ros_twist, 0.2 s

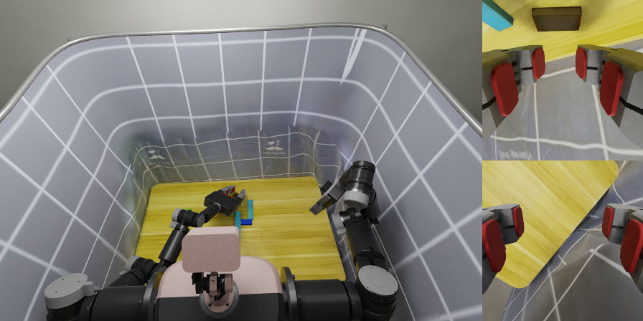R 421 -411 269, 30 -1 -95, 63 -75 21, 105. L 626 -41 57, 71 -37 -59, 49 87 3, 45. Camera -125 -63 1226, 64 0 -77, -3 -100 -2

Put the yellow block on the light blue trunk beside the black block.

right_twist: {linear: {x: 0.000, y: 0.000, z: 0.000}, angular: {x: 0.00, y: 0.00, z: 0.00}}
right_gripper: {position: 0.106}
left_twist: {linear: {x: 0.000, y: 0.001, z: 0.003}, angular: {x: 0.00, y: 0.00, z: 0.00}}
left_gripper: {position: 0.046}
